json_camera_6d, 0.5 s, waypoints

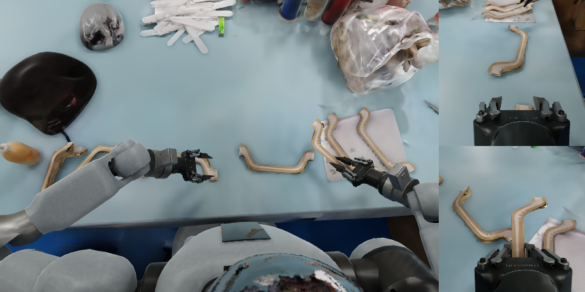R 378 49 956, -49 -31 82, 72 -67 18, 24. L -25 69 958, 70 9 71, 13 96 -25, 60. Camera 1015, 0 -25 -97
{"right": {"position": [0.378, 0.049, 0.956], "rotation": [-0.493, -0.675, -0.548, 0.722, -0.670, 0.175], "gripper": 0.024}, "left": {"position": [-0.025, 0.069, 0.958], "rotation": [0.706, -0.264, -0.657, 0.126, 0.960, -0.250], "gripper": 0.060}}

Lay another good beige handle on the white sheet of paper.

{"right": {"position": [0.434, 0.012, 0.974], "rotation": [-0.397, -0.749, -0.531, 0.832, -0.538, 0.137], "gripper": 0.000}, "left": {"position": [0.107, 0.058, 0.965], "rotation": [0.708, -0.121, -0.696, -0.082, 0.964, -0.251], "gripper": 0.060}}
